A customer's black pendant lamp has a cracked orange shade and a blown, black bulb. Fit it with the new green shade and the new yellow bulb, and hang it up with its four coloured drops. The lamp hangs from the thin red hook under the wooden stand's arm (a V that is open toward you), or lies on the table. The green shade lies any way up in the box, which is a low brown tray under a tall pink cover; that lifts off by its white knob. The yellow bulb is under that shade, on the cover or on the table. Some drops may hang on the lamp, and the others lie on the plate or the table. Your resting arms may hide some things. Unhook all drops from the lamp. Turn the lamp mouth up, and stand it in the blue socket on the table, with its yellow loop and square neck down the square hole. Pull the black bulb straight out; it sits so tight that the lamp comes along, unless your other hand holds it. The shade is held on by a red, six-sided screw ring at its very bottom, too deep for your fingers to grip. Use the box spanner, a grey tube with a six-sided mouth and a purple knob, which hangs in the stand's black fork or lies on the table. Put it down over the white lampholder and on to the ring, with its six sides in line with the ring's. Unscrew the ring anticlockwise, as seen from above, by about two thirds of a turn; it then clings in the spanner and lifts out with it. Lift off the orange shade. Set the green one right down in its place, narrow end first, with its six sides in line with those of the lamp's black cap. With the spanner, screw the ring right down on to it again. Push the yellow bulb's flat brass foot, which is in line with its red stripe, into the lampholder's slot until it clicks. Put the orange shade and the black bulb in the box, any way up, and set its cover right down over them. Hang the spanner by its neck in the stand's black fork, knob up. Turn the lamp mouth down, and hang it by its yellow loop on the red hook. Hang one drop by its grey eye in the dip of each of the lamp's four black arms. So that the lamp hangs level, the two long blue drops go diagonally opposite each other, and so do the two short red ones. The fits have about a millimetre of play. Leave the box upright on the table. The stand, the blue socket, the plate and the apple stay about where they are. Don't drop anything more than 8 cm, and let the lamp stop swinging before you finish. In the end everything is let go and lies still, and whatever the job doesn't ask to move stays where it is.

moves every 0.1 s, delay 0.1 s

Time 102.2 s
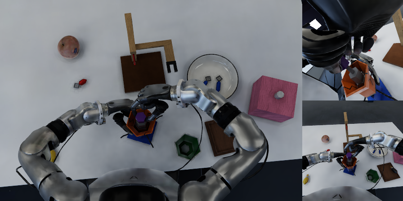C575 R497691289463566435589504454025e561665269 L494718289558550436574501567067e430682265

R499471500
R498469499
R498470498
R499479498
R499487498
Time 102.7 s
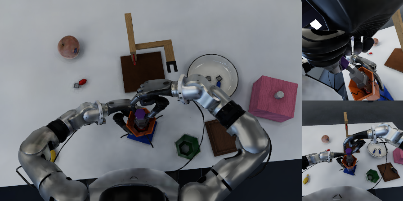C575 R497681289463567436589504454025e562661269 L494718289558550436574501567067e430682265

R499492498
R499492499
R499492499
R499493499
R499495499
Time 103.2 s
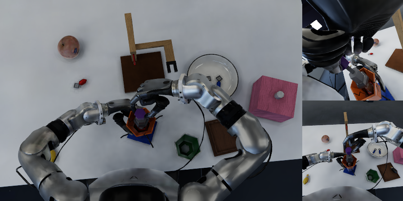C575 R497680289463567435589505454025e562660268 L494718289558550436574501567067e430682265

R499497499
R500498499
hold
R500499500500500500490
hold
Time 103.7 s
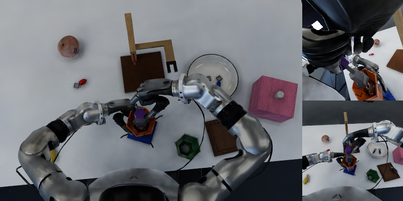C575 R497679289462566435589506454025e562660268 L494718289558550436574501567067e430682265

hold
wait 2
R500509499
R500518498
R501523499
R500524499
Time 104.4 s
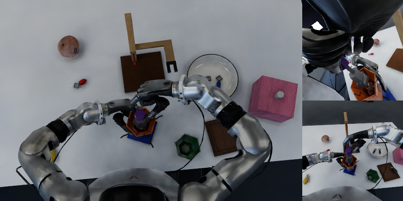C575 R497682289462566435588506453025e562661268 L494718289558550436574501567067e430682265

R500522499
R500521500
R500520500
R500519500
R500513500
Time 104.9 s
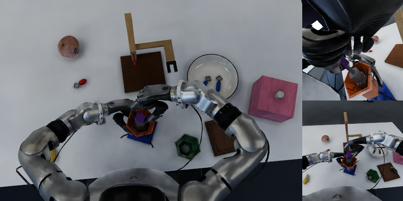C575 R497689288462566435589506454025e562665269 L494718289558550436574501567067e430682265

R501508500
R500504500
R500504499
R500504499
R500504499
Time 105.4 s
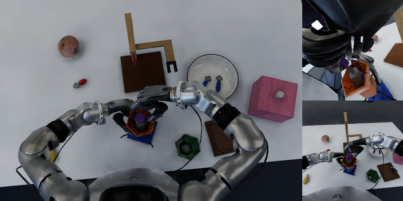C575 R497692288462566435589506454025e562666269 L494718289558550436574501567067e430682265

R500503499
hold
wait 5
R500501500499500499490
R500502500
R500502500
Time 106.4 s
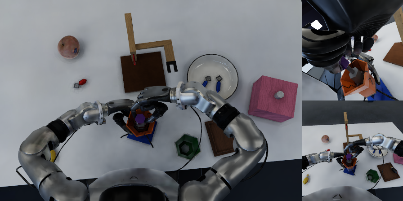C575 R497693288463566435589505454025e562666269 L494718289558550436574501567067e430682265

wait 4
R501501500500500499490
hold
R500502500
hold
R500502501
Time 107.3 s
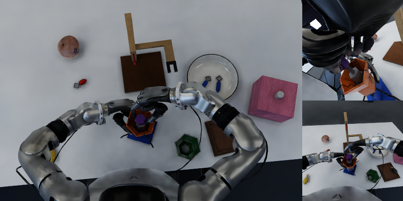C575 R497693288463566435589504454025e561666269 L494718289558550436574501567067e430682265

hold
R500502500
hold
R500501500
R501501501
